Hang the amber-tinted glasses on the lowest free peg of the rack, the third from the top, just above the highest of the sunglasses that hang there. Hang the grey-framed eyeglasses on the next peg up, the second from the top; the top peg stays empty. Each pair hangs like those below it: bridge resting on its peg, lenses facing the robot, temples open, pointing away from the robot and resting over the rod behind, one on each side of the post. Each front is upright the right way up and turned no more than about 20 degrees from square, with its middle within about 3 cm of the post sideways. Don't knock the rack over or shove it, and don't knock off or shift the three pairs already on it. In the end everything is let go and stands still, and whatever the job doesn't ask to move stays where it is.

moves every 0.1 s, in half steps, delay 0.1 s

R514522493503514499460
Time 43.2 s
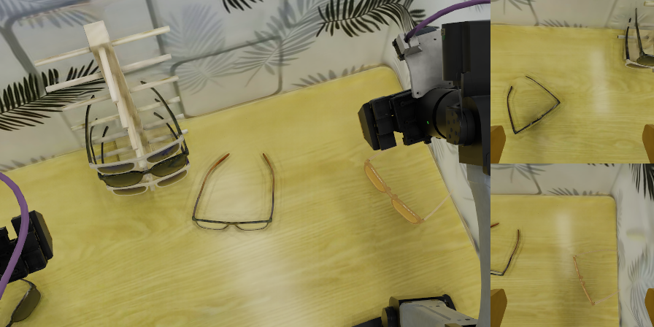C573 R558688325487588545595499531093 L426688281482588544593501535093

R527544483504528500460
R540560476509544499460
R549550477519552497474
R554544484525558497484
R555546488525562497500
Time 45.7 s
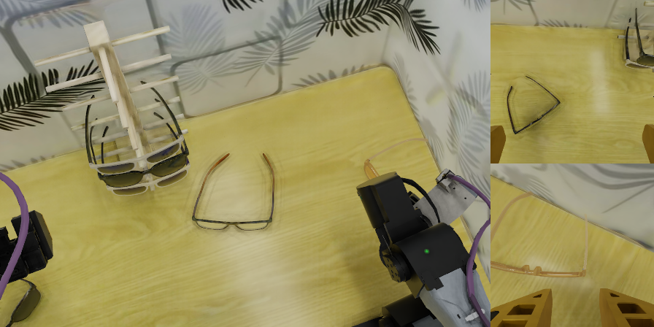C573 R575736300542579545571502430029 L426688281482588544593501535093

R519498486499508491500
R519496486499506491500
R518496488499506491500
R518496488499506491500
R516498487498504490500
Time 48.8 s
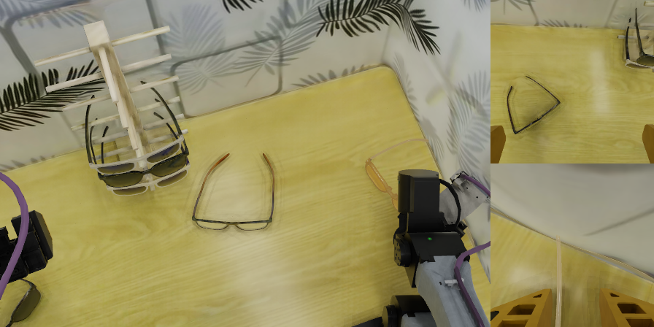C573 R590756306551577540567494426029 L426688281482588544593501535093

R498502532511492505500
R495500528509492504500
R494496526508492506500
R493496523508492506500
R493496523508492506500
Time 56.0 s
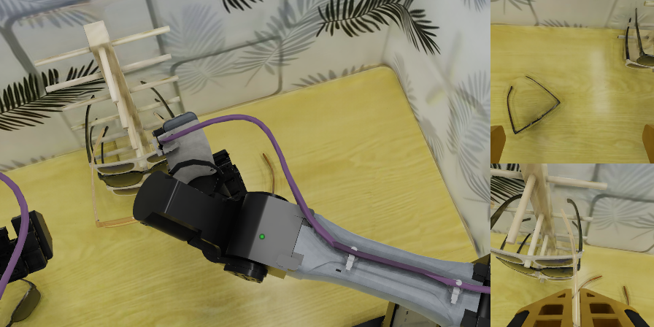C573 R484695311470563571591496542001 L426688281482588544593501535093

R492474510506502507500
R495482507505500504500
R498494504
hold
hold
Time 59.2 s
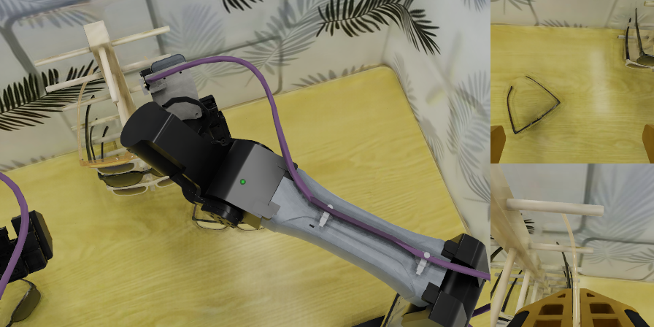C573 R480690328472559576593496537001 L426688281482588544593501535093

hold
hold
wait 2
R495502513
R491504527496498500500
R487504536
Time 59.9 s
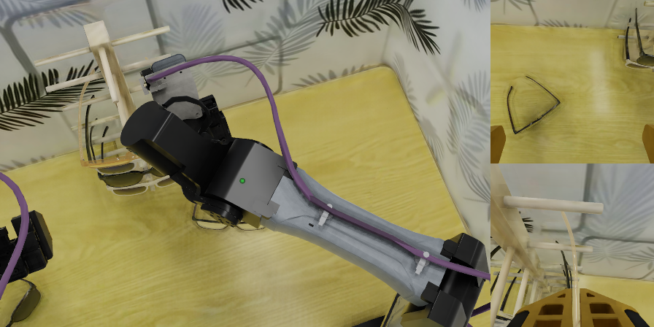C573 R480690330473560575593497536001 L426688281482588544593501535093

R486504533
R486504523
R488506514497494497500
R489508511497494497500
R494510510497494497500
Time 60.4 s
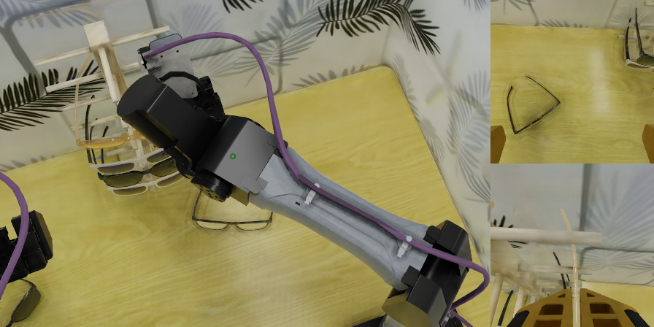C573 R478691336473562574594499535001 L426688281482588544593501535093

R496516505496494494500
R496518500496496494500
R496514498498496495500
R496510498499496497500
R496504498
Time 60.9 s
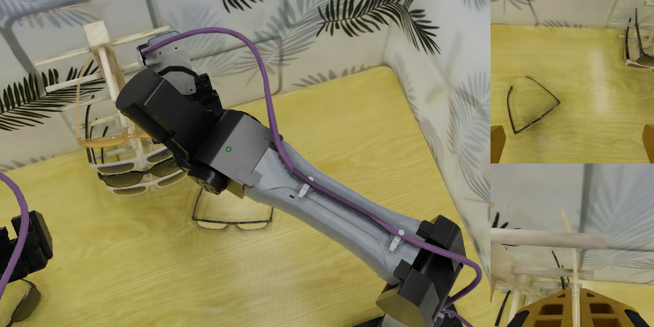C573 R478693337474564572593498535001 L426688281482588544593501535093

R496504498
R498504499
R498504499
R498504499
R498504499
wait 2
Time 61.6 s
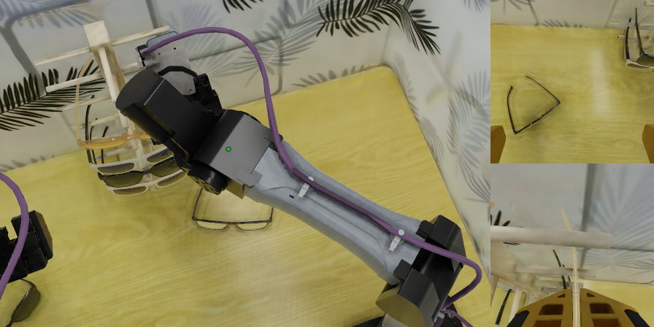C573 R478694336473564572593498537001 L426688281482588544593501535093

hold
hold
hold
hold
hold
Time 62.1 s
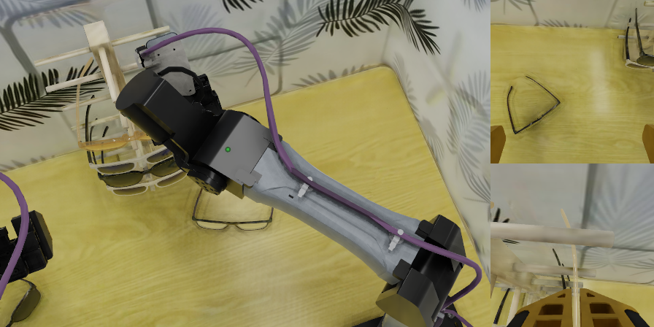C573 R478694336473564572593498537001 L426688281482588544593501535093

hold
hold
hold
R501498498500500500516
R501498498500500500516
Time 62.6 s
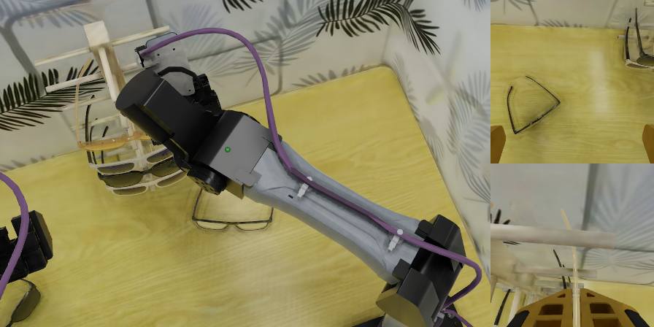C573 R477694337473564572593498537004 L426688281482588544593501535093

R501500498500500500512
hold
hold
R500496500
R506482485
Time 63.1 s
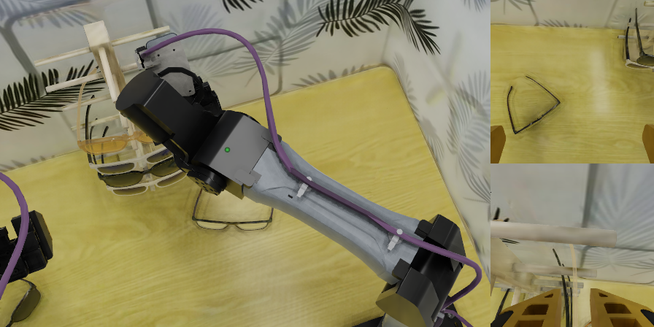C573 R477695336473564572593498537016 L426688281482588544593501535093

R511468472
R527454461
R544438451
R568450446498510499512
R585472446496520498512
R592502451493526495506
R585544451490528492500
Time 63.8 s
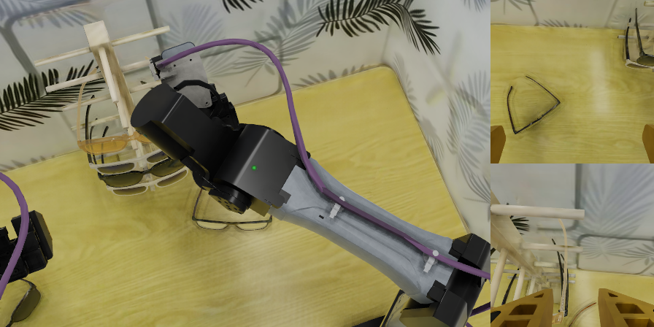C573 R486688328474564572594500535027 L426688281482588544593501535093

R576566453489530491500
R567572452489530491500
R551542467493524495500
R550538469496524498500
R551542467498526499500
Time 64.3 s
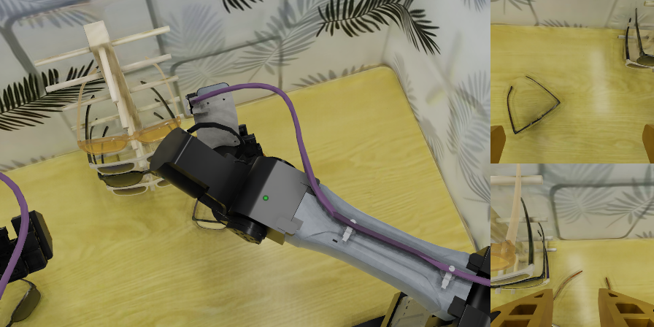C573 R495701320485571569597497524027 L426688281482588544593501535093

R556558458496526498500
R542538472498522499500
R541538474500522500500
R544540473499524502500
R550556462498524499500
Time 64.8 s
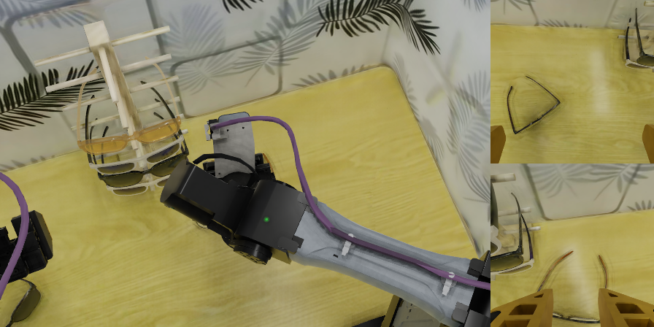C573 R501713313493574566599497514027 L426688281482588544593501535093

R539536475502520501500
R537534474501520503500
R539538473503522503500
R545548469501522503500
R538534477504520502500
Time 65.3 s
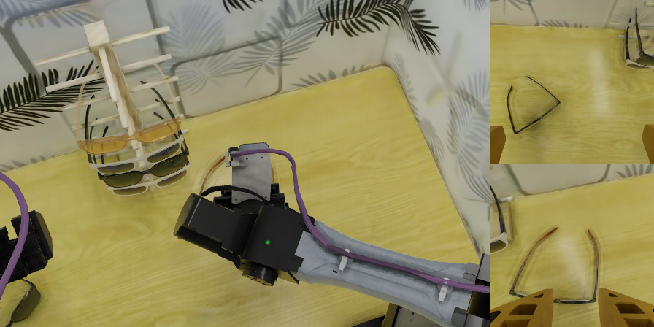C573 R508725305500578563600496506027 L426688281482588544593501535093

R533524483505518504500
R528518485507518505500
R529518486506516502500
R529516488504514500500
R527510492504512500500
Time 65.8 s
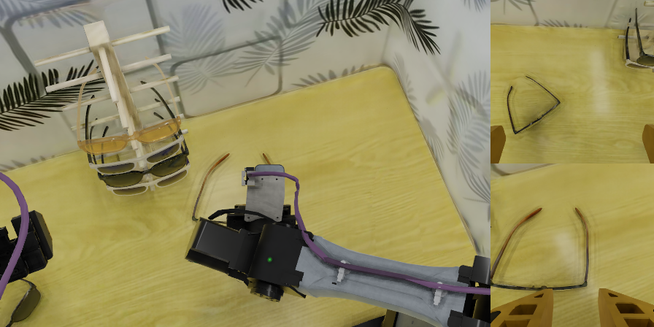C573 R511732301503579562600497498027 L426688281482588544593501535093

R525506493506510500500
R522504494506510500500
R522504494505508498500
R522504494505508498500
R524506495506508496500
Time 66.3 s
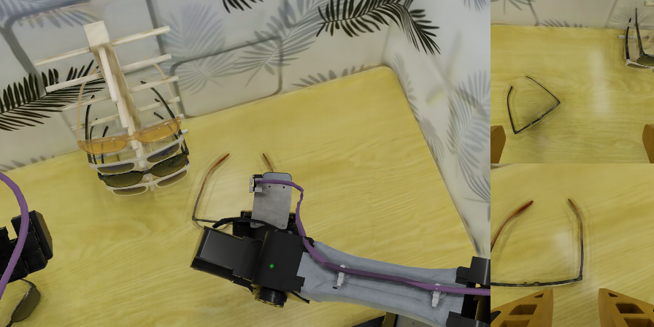C573 R513735300504579561600499495027 L426688281482588544593501535093

R521502496506506496500
R518496499506506496500
R516492502506506496500
R516490502506504496500
R516490502506504496500
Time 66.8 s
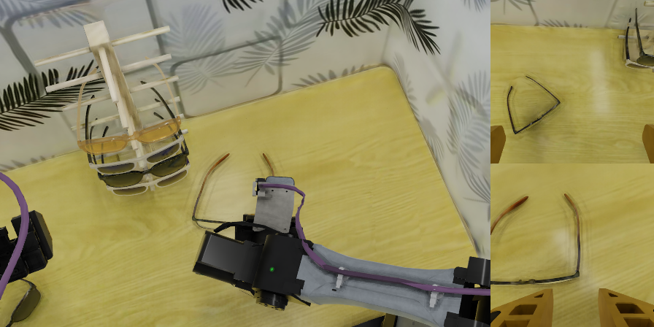C573 R514737299505579561600499494027 L426688281482588544593501535093

R516490502506504496500
R514492502506504496500
R513494501504502495500
R513498499502502494500
R512500498500500494500
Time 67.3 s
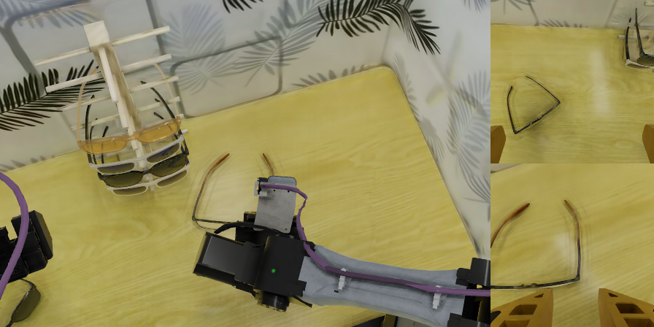C573 R514735300505577563600500492027 L426688281482588544593501535093

R510502498
R508502497
R505502498
hold
hold
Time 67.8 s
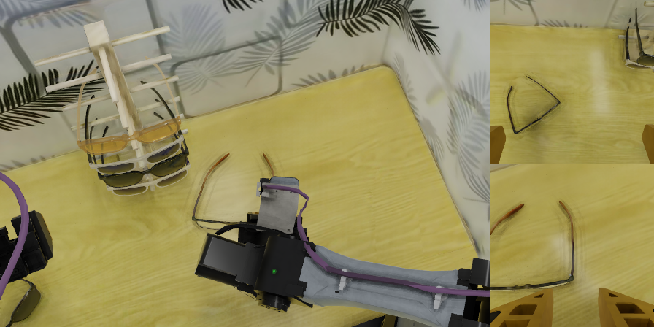C573 R516735299507577563600498492027 L426688281482588544593501535093

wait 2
R499526517
R501550535
R495550537
R483554547500498506500
R469554548500496511500
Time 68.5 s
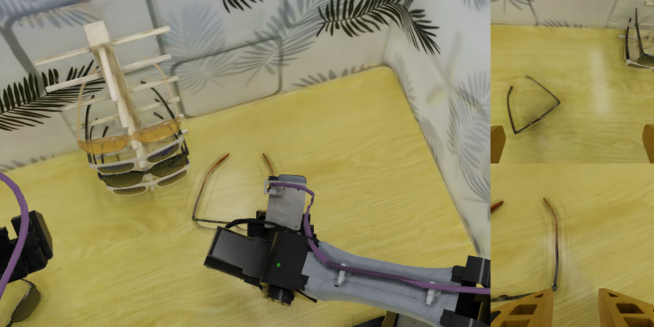C573 R520742303510577563599494491027 L426688281482588544593501535093

R470554546498496510500
R470550542498494510500
R468542536500494511500
R469538533500494511500
R473534530498494510500
